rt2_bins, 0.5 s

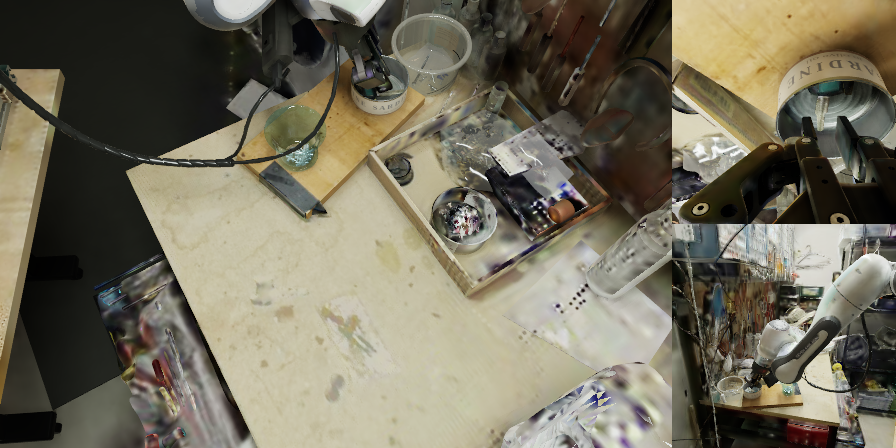R 695 102 63, 43 -1 -90, 2 100 0, 22. Camera 583 -431 673, 4 45 -89, 100 -7 1

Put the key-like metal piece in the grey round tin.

0 109 128 175 129 127 128 84
